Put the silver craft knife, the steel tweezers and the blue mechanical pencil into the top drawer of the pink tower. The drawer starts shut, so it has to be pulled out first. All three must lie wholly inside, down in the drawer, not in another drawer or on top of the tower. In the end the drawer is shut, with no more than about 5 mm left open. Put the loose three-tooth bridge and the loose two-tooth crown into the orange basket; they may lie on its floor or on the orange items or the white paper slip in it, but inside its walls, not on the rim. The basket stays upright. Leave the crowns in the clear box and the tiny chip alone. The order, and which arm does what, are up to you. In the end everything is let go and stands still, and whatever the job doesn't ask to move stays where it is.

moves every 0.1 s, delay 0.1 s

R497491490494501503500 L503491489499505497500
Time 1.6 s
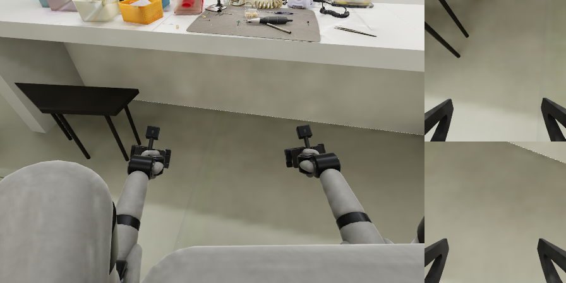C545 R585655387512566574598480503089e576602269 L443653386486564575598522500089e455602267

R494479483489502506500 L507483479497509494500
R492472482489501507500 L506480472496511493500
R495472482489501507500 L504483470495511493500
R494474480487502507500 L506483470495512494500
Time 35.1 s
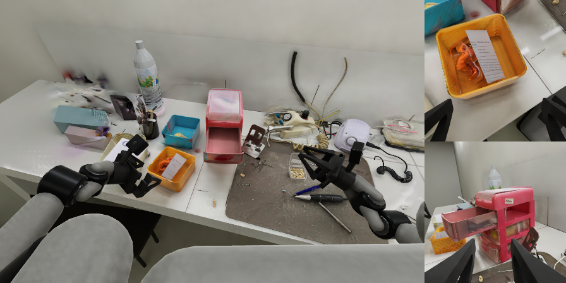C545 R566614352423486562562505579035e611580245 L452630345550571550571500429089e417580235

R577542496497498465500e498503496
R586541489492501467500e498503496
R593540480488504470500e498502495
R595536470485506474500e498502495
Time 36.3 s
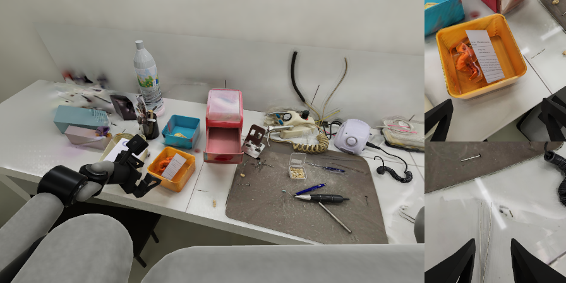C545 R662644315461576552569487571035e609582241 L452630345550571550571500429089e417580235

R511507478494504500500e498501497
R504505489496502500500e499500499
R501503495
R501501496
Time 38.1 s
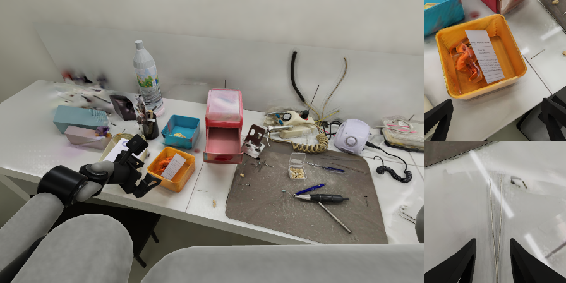C545 R663652310462580546571493570032e609583243 L452630345550571550571500429089e417580235

R493516514
R495514510501500500495
R497510508501500500495
R500505507501501499486
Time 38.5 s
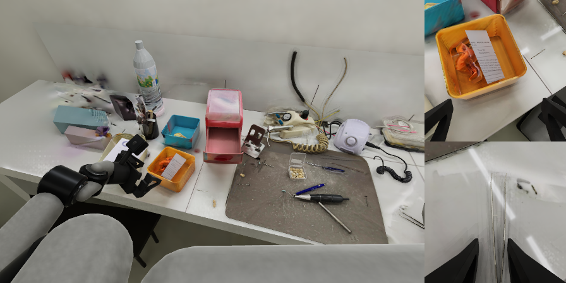C545 R660659313462580546571494570027e609582250 L452630345550571550571500429089e417580235

R501502506502500499489e502493512
R500501503501500499488
R501500502501501499491e500498501
R501496501501501499493
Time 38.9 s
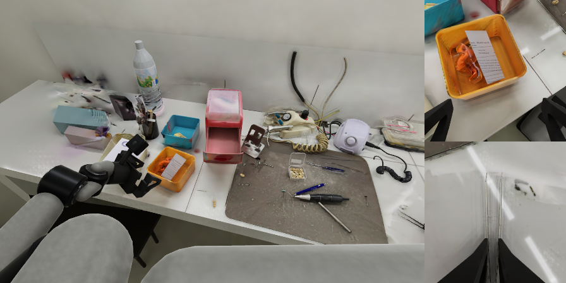C545 R660660314462580546570492571010e610580255 L452630345550571550571500429089e417580235

R501493499500501500493
R495482500500500501495
R492472501500500501495
R490468500
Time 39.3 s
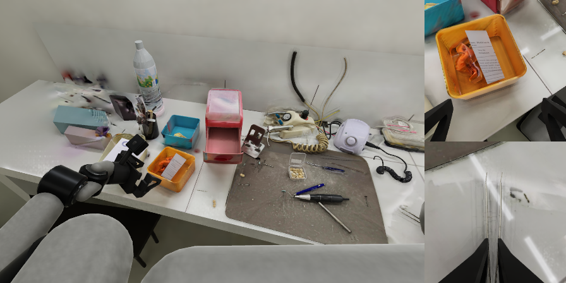C545 R659655316463580547571492570009e608583245 L452630345550571550571500429089e417580235

R489473498
R492485498
R496497498
R498501499
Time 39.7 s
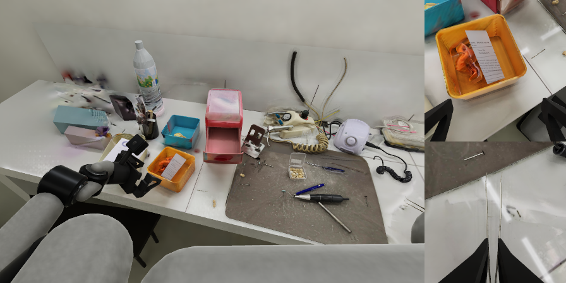C545 R657645316463580547570491570009e607585236 L452630345550571550571500429089e417580235

hold
hold
hold
hold
hold
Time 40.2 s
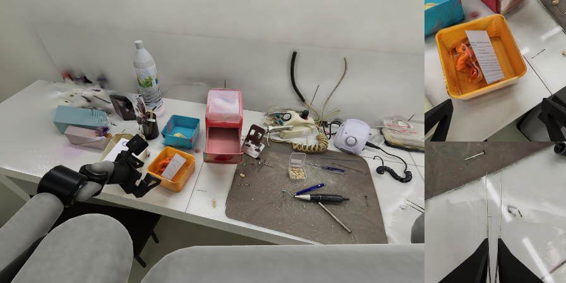C545 R657645316463580547571491570009e607585235 L452630345550571550571500429089e417580235

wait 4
R487495504
R473491509
R466487512500499499492
R480492507
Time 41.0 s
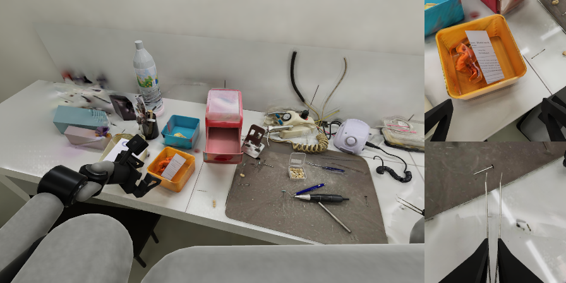C545 R648643319461580546570494571009e605586231 L452630345550571550571500429089e417580235

R482492507499501499492
R478490508e497499488
R470486512500499498492e496500488
R481490508
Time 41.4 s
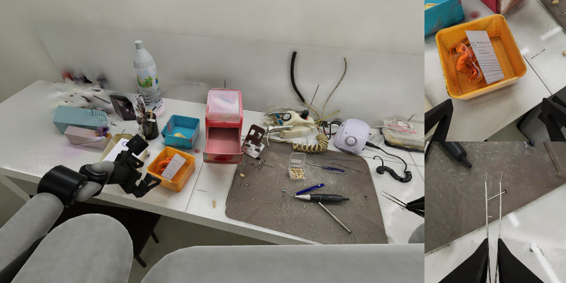C545 R637640322460580544571496571009e603588227 L452630345550571550571500429089e417580235

R482489509
R477488511500501499492
R470487513
R482490509
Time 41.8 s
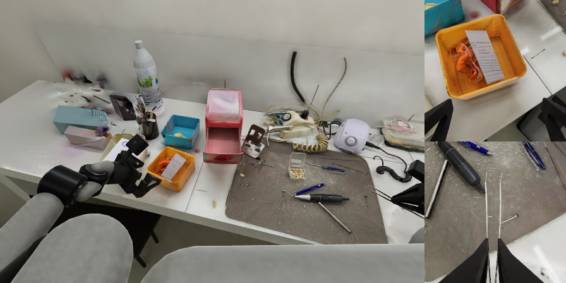C545 R627636325459580543570497571009e601588225 L452630345550571550571500429089e417580235

R481491509500500498492
R476491509
R467488513499499499492
R480491510
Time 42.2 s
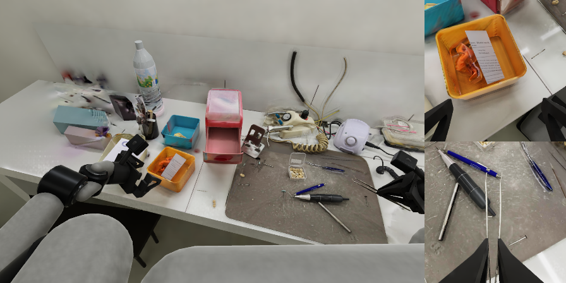C545 R616633329459581542570499571009e601589224 L452630345550571550571500429089e417580235

R481491510e498503505
R477487513e498503506
R468484516501499499492
R481489511
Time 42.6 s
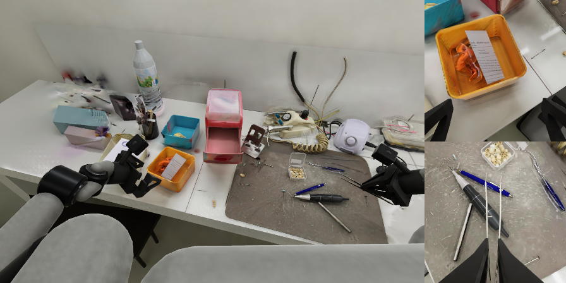C545 R605630332458581540570501572009e600590226 L452630345550571550571500429089e417580235

R482489511
R476488513500501498492
R468485515
R483486513501499497492
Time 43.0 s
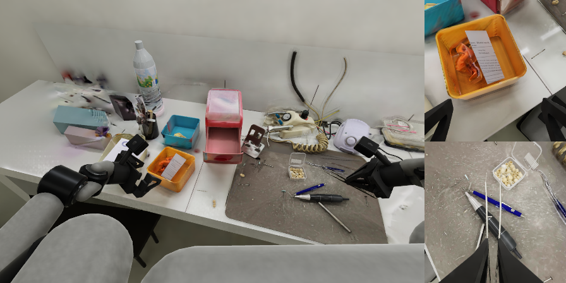C545 R594627335457582538570503572009e601590229 L452630345550571550571500429089e417580235

R483487512
R477487513
R468484515501499498492
R482486513
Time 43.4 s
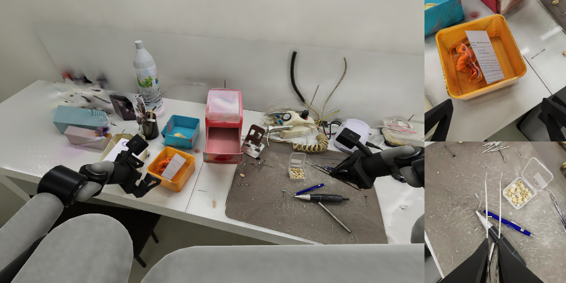C545 R583624339456582536569504572009e603589235 L452630345550571550571500429089e417580235

R484486513
R478486514501501498492e509490523
R469484515e509489528
R482484514
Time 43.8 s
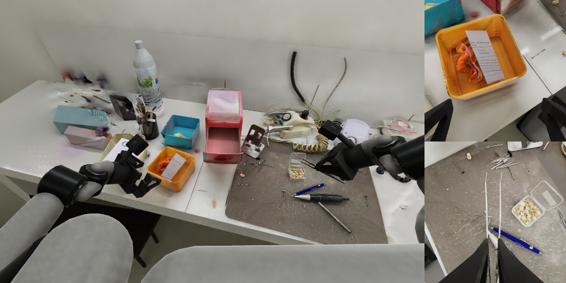C545 R573620343457583535569505572009e606587243 L452630345550571550571500429089e417580235

R480486513502500499492
R474488513500500499492
R468486514
R483484516503501499492
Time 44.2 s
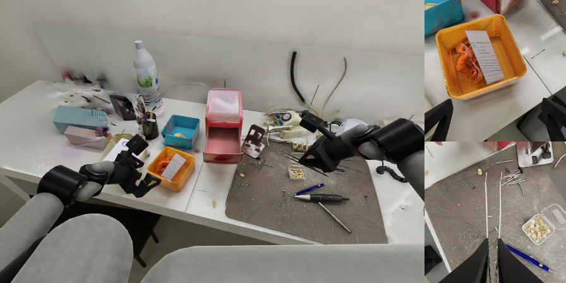C545 R561617346456584533568507573009e606585252 L452630345550571550571500429089e417580235

R482487515
R477491515501502499492
R467490515
R484487517503501498492
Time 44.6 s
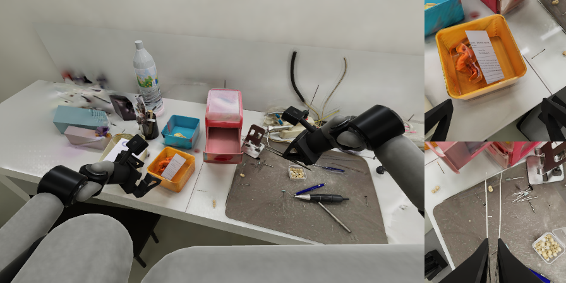C545 R550615349455584531567508573009e603585262 L452630345550571550571500429089e417580235

R481490514e493494521
R476493515e488495524
R467492513500500501492
R479491513
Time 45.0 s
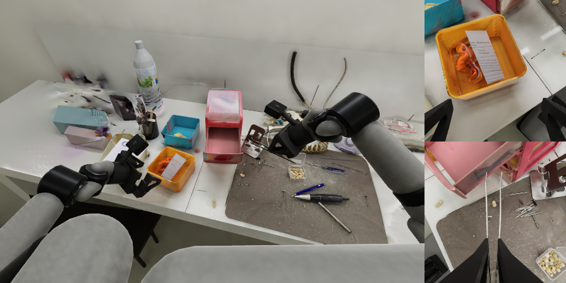C545 R540613354457584532568507573009e599584270 L452630345550571550571500429089e417580235

R484492511
R484495509
R485495510
R489494510e494495512
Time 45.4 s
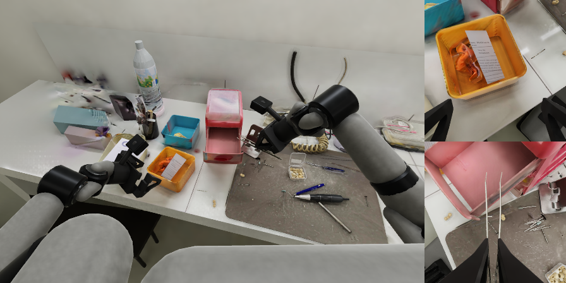C545 R531612356455584531567509574009e593585276 L452630345550571550571500429089e417580235

R492495509e497493510
R493496507501500499492
R494495507
R493495506
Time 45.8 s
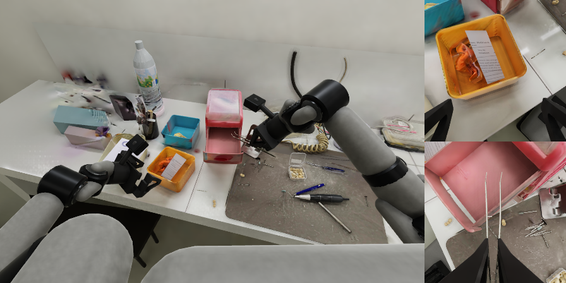C545 R528612358457585531568508573009e591584280 L452630345550571550571500429089e417580235

R493496506
R494496506
R497496505
R501497505
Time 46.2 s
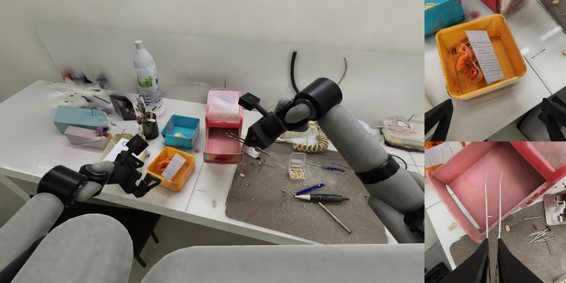C545 R524611358455584530567509574009e589584282 L452630345550571550571500429089e417580235

R503498504e503495501
R503498504
R502497504
R502497504
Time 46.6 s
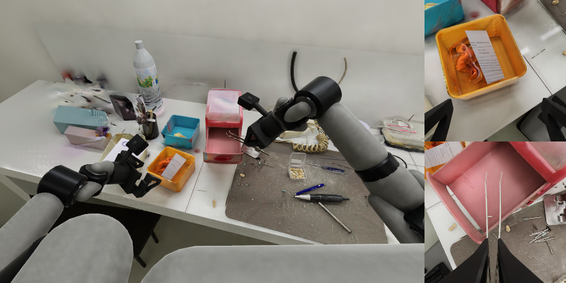C545 R524611359456584531567509573009e589583282 L452630345550571550571500429089e417580235

R500497503
R500498502
R500498501
hold
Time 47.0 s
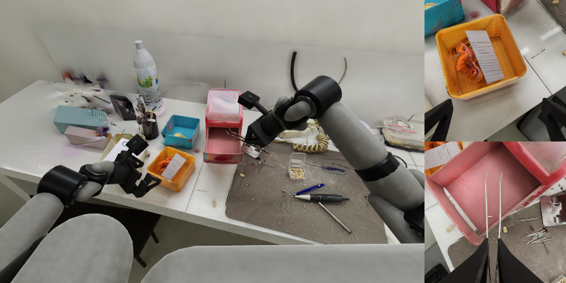C545 R525611359456584532568507573009e589583282 L452630345550571550571500429089e417580235

hold
hold
B500504495
B500508489
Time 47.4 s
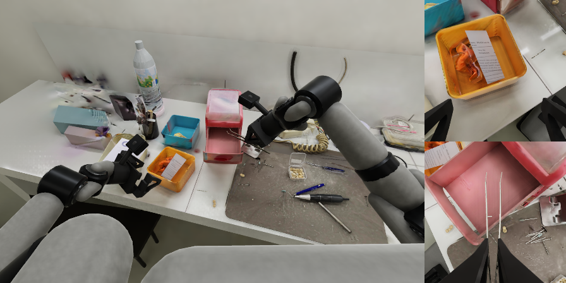C545 R525611360457584532568507573009e589583282 L452630345550571550571500429089e416580236

B499512484
B499514482
B498515482
B498515482
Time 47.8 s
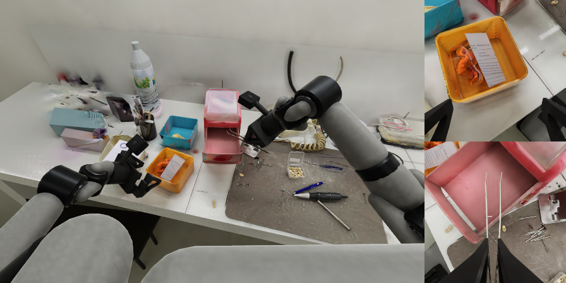C545 R525611359457584532568507573009e589583282 L452630346550571550570500429089e416580236

B498515482
B498515482
B498515482
B497515482
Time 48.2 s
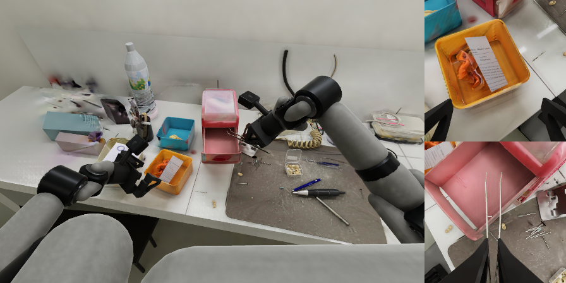C546 R525611358457584532568507573009e589583280 L452630344550571550571500429089e416581234

B497515482
B497515482
B497515482
B498515482
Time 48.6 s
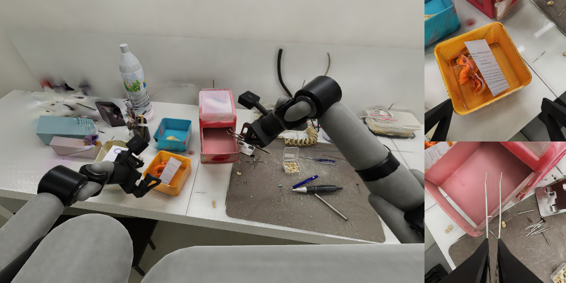C546 R525615359457584532568507573009e589587282 L452634344550571550571500430089e417585234

B498515482
B498515482
B498515482
B497515482
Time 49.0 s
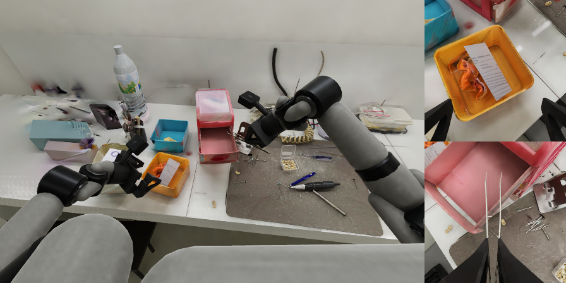C546 R526613358457584532568507573009e590586280 L453633343550571550571500429089e418583234

B497514483
B497514483
B498514482
B498511488
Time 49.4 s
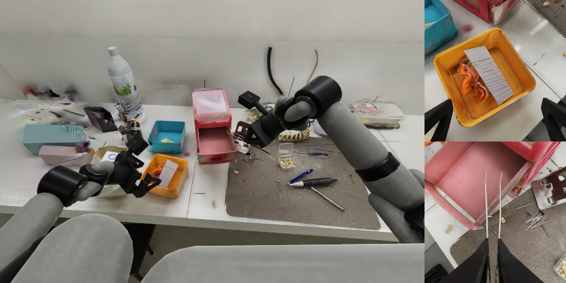C545 R524612362456584532567507573009e589584286 L451631348550571550571500430089e417582237

B498508493
hold
hold
hold
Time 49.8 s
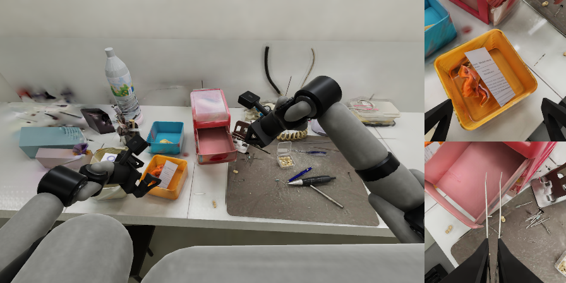C546 R526609360456584532568507573009e590581284 L453628345550571550571500430089e418578235

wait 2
R486499503497500498492
R471500507495501496492
R470495507496500497492
R470493508496500497492
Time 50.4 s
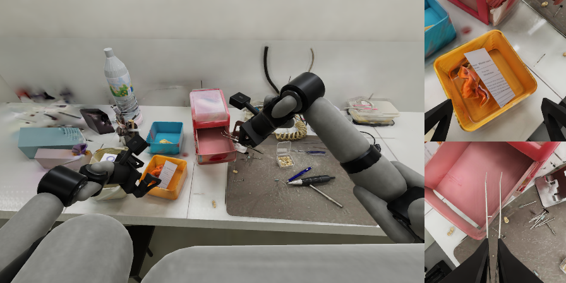C546 R520610361460587528568508572009e584579289 L453628345550571550571500430089e419578235

R470499510495501495492
R474499506496500497492
R479504506499502499492
R484516508500506499492
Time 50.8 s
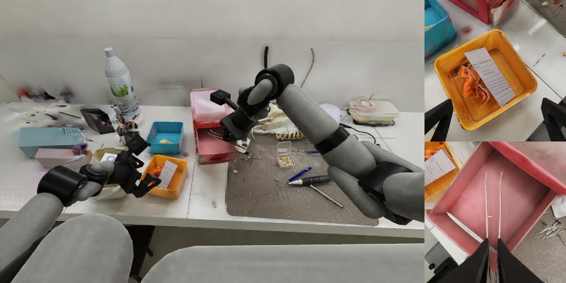C546 R510610365465590524570509571009e574575297 L453628345550571550571500430089e419578235

R484517514499508500492
R485511520499510501492
R488504523502509501492
R487502521503508502492
